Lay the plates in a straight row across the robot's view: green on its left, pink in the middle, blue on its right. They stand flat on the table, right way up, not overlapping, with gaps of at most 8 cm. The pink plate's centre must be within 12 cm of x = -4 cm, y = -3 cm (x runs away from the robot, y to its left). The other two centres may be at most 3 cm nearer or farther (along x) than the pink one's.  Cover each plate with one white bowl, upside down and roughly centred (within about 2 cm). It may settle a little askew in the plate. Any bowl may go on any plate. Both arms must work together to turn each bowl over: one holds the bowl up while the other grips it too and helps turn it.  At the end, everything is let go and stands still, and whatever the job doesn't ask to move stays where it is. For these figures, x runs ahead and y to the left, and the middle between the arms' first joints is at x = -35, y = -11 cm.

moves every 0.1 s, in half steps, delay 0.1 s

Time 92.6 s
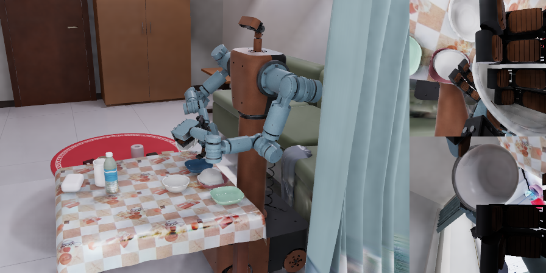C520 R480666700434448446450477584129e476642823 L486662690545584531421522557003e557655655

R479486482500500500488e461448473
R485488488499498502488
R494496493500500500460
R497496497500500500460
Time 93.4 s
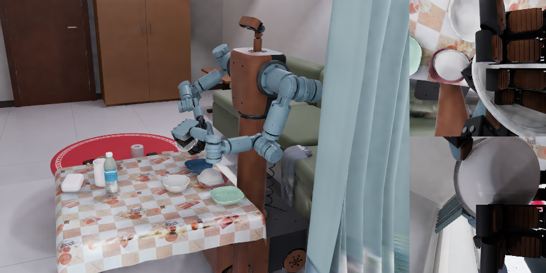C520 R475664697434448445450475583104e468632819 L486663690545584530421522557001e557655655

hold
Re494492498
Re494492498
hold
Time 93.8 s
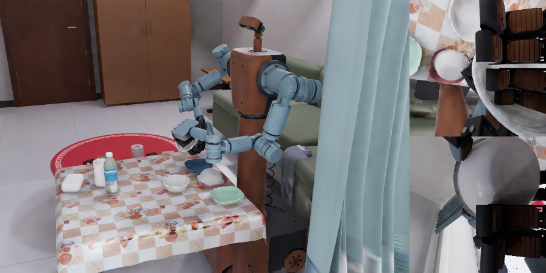C520 R475664697434449446451475584104e468632818 L486663690546584530421522557001e557655655

hold
R508502507513500483490 L509500505513500483500
R519506513523500466490 L517500513525500467500
R525506520532500452490 L521504518534500453500
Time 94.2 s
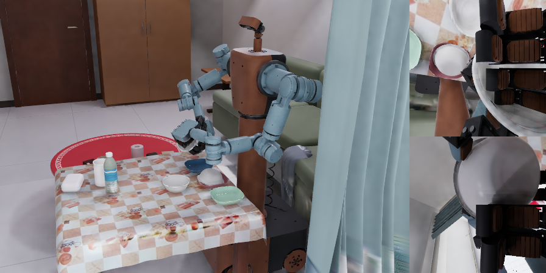C520 R477665698428462442448475581104e466629817 L488662692555574538424527559001e557655656

R532510524541500441490 L526504522543500441500
R533510525544498439490e504498478 L526506522546500440500
R533510525544498439490e512508468 L527510520544500439500
R530510522538502444490 L523512519540500444500
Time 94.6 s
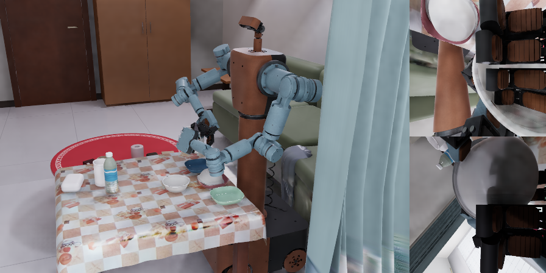C520 R485668704424518437435476572103e465626813 L493663696579526555439537570001e558655658

R525510518533502450490 L520510516535500451500
R516508510522500470490 L513506511523500468540
R508504503512500485490e514514480 L508506507512500485540
R504502501505500493490e512516490 L503502503505500493532
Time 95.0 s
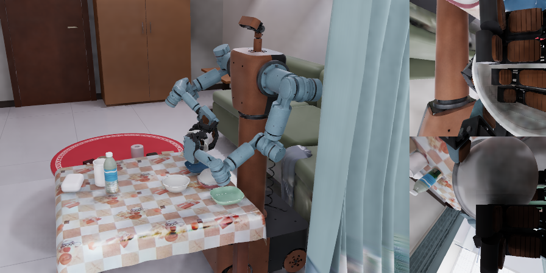C520 R488670708432547444430480569103e467626808 L496665699582495557448538577035e560656660

R503498497 L500502500501500498510
L500502500500500500507
L500500500500500500505
L500500500500500500505
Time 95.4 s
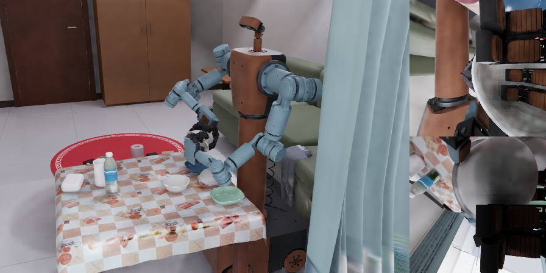C520 R489670707432548444430481568102e468627807 L496665699582494557449538577039e559656659

L500500500500500500505
L488506481500500500505
L473514462500500500505
R501502503501502498490 L469520433494500511509
R500504504501502496490 L473524411487502519507
R499520525508514479490e516534521 L496516424475504533520
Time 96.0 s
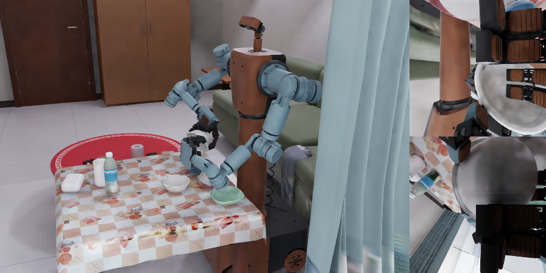C520 R489670707432548444430481569102e468628808 L492669689583500556448538577049e554655651

R499534544513528464490e522552540 L518506445464506551518
R499544555517536455490 L525506460462506556525
R499546561519540449490 L524506464463506555518
R498550563519540449490 L528504465461506554525
